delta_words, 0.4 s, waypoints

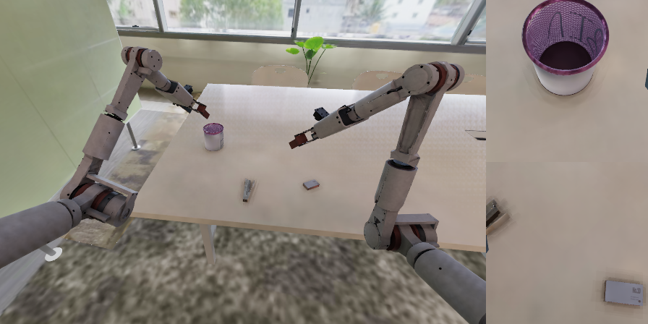R 176 353 519, -33 76 56, 86 0 50, 78. L -168 376 740, 34 76 55, 85 0 -53, 78. Base. Head 0 40. Camera 569, 0 64 77, 100 0 0

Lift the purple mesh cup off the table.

R right 0 L right 0 tipaway 0 B517502505 E500499
